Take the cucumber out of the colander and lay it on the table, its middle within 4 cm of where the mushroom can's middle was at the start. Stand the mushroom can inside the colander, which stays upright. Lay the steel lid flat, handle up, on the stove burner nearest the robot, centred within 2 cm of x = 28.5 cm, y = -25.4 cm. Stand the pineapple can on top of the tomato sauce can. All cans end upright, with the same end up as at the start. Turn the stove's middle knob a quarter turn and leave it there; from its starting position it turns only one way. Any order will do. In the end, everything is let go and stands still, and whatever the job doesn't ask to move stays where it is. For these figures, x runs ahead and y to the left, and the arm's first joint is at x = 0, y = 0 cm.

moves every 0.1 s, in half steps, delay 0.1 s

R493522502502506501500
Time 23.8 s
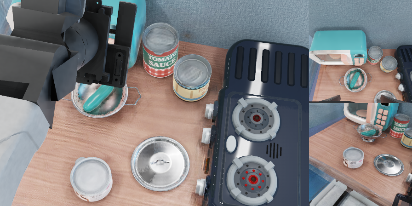C562 R481644345514570570598501480073

R487544506501512503500
R478574507502520505500
R474600505500528506500
R480604507500532506500
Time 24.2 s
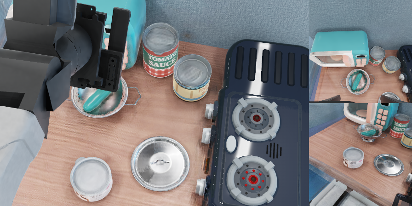C562 R478649346515568572597502477073

R486598510504534506500
R488588515509536504500
R486586514511536504500
R484584513511536504464
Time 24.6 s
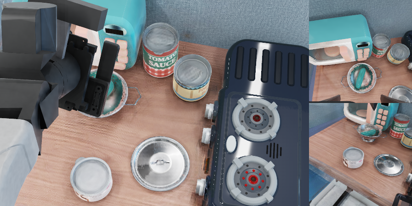C562 R473664346522569569594505466073

R489582513511534504464
R493578512507532503477
R497568507504528501500
R499566504502524501507
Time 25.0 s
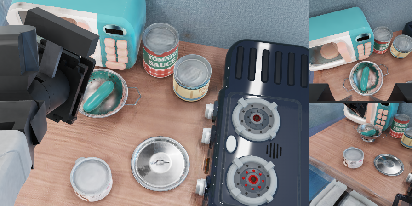C562 R470673348529564571589509455035

R498564499500520500500
R500564496496518499500
R501560492494514498500
R507552494492512499500
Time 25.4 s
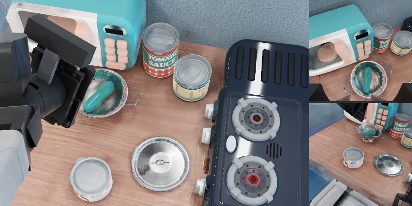C562 R469677350534562571586512449038

R512546496490512498500
R515546499488510498500
R517544500488510498500
R518536504488510498500
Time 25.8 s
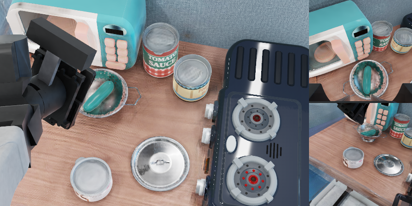C562 R469680351535563570584511447038

R518526504492510499500
R518520504494510498500
R515518499494508498500
R513520499494508498500
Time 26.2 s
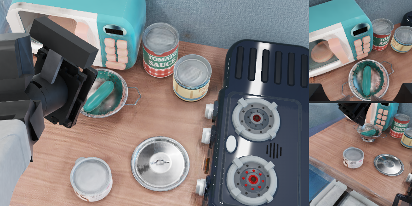C562 R469682352536564568584510446038

R513520499494508498500
R513520499494508498500
R511516498494506498500
R508508496
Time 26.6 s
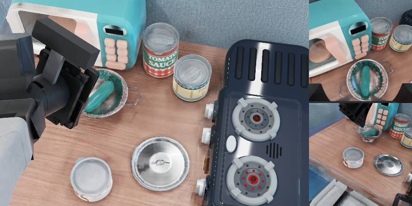C562 R470683352538565566583508445038

R503502499
R501502498
hold
R499504497
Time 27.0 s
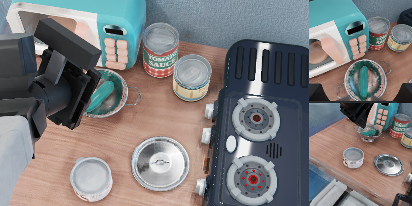C562 R471684352539565566582508443038

R499504497
R508514507496502500500
R515524516492506499500
R522534526487508500500
R524534528487508500500
R519526522492506499500
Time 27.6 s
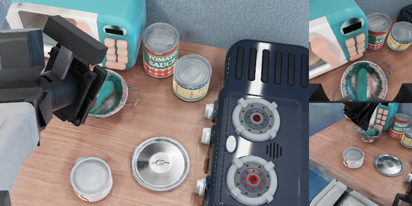C562 R474688355541568561580504441038

R516522515494506500500
R513518511494504500500
R510516512496504500500
R511514511496504500500
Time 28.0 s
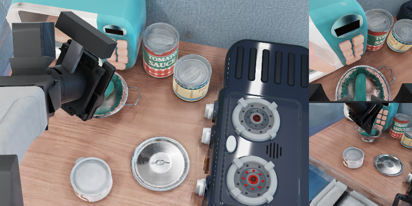C562 R476692358543570557578502438038

R507512505
R507512505496502499500
R507512505
R510514508496502499500
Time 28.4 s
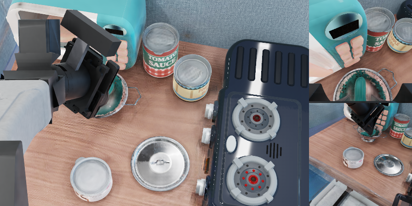C562 R477694359544571555577500437038

R509510505
R507504505
hold
hold
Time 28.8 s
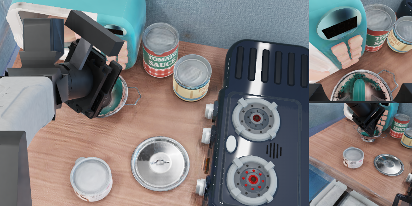C562 R479696359545572553577499436038

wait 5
R499500502500500500462
R497500501500498500462
R497474501508500501477
R498448499515500501482
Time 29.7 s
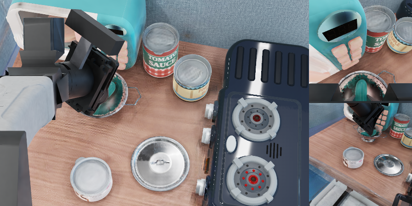C562 R479695360545572553577499436018

R486428482521496501482
R472408462525492503482
R454432434516490502490
R442472416503488503490
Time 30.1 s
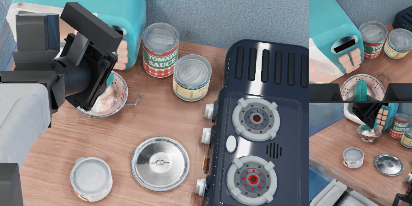C562 R478684359545565561577507436018

R432512402490488503490
R453530416486494503490
R460538414485494501490
R460538414489494502490
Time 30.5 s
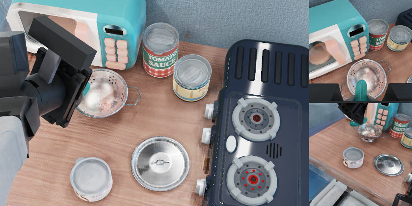C562 R469681350540564566581509442018

R453540408489492502490
R465532423490494503490
R481540444489496500490
R490548458487498500490
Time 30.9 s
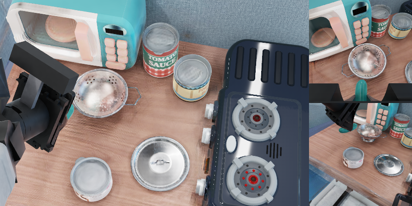C562 R463685342537566566583508445018

R491554460488498498490
R489552468490496498490
R488548474490496498490
R491540479492496499490
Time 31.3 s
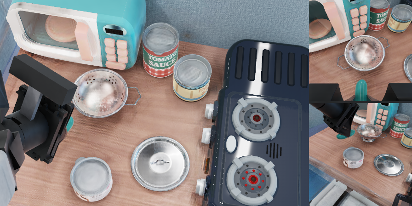C562 R463690339537568563584505446018

R492534482492498499490
R492534482492498499490
R492538482488498498490
R492538482488498498490
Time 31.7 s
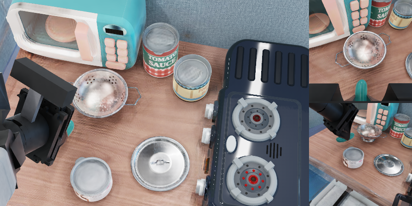C562 R463693338537569562584502446018

R494532483490498498490
R493520485494498500490
R492514486
R492512486
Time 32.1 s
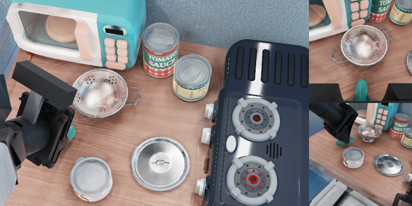C562 R463696338538571559584499446018

R492512486
R492512486
R494512487
R496510488
R499506491
R500502496
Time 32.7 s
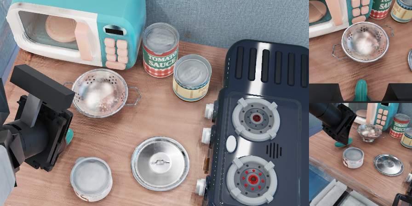C562 R462697337537572558585499447018

hold
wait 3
R501498498500500500526
R501498498500500500526
R501498498500500500524
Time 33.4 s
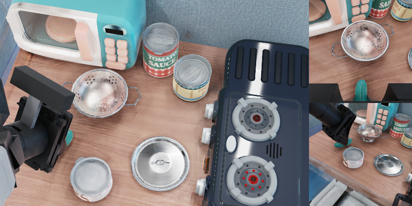C562 R462697336537572558585499447029

hold
hold
hold
hold
